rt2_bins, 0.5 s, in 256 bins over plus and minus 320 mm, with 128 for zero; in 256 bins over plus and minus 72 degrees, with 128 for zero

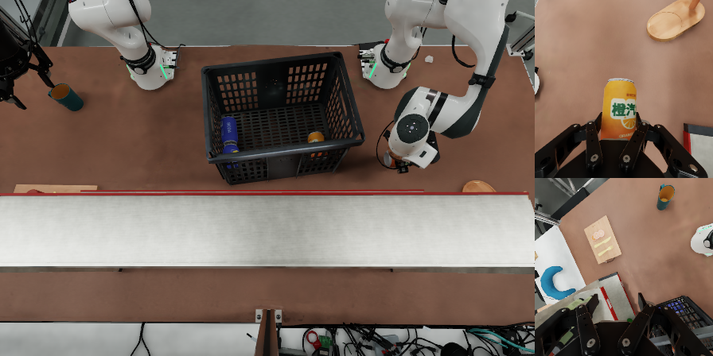R 441 -546 485, 24 -6 -97, -89 38 -24, 81. L 443 472 113, -16 34 -93, 99 9 -14, 67. Camera 830 11 1019, -32 -1 -95, 0 100 -1

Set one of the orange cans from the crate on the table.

0 128 128 128 128 128 128 24 128 128 113 128 128 128 179
